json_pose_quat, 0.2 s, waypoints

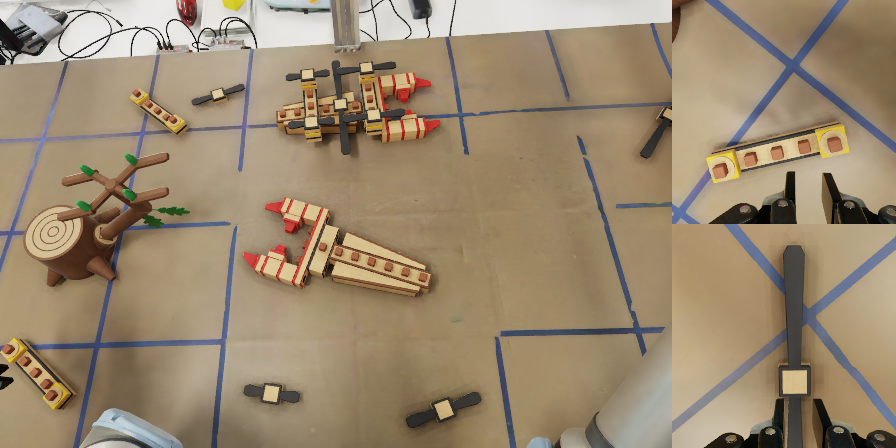R 749 -677 85, 1 0 -100, -64 -77 0, 22. L 249 544 127, 0 -2 -100, -79 -62 1, 21. Camera 181 -18 786, 41 5 -91, -2 -100 -7
{"right": {"position": [0.749, -0.677, 0.085], "rotation": [0.001, -0.941, 0.339, -0.004], "gripper": 0.022}, "left": {"position": [0.249, 0.544, 0.127], "rotation": [0.008, 0.899, -0.438, 0.005], "gripper": 0.021}}

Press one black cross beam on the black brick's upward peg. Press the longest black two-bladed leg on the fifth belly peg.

{"right": {"position": [0.748, -0.677, 0.083], "rotation": [0.001, -0.941, 0.339, -0.003]}, "left": {"position": [0.264, 0.569, 0.091], "rotation": [0.000, 0.945, -0.326, 0.003], "gripper": 0.022}}
